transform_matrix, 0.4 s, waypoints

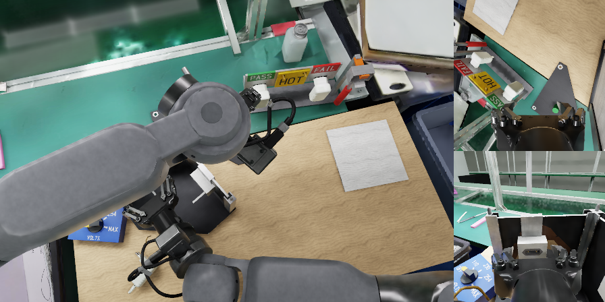R 440 343 128, 53 75 -39, 82 -58 1, 77. L 614 153 187, 44 -4 -90, -78 48 -40, 87. Camera 363 114 768, 28 7 -96, 23 -97 0
right matrix: 0.220 0.816 0.534 0.440 0.327 -0.578 0.748 0.343 0.919 0.010 -0.394 0.128; gripper: 0.077
left matrix: -0.446 -0.782 0.435 0.614 -0.878 0.477 -0.042 0.153 -0.174 -0.401 -0.899 0.187; gripper: 0.087

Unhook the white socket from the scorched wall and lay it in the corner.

right matrix: 0.219 0.818 0.532 0.439 0.329 -0.575 0.749 0.344 0.919 0.011 -0.395 0.128; gripper: 0.037
left matrix: -0.446 -0.782 0.434 0.614 -0.878 0.477 -0.042 0.153 -0.174 -0.400 -0.900 0.187; gripper: 0.088
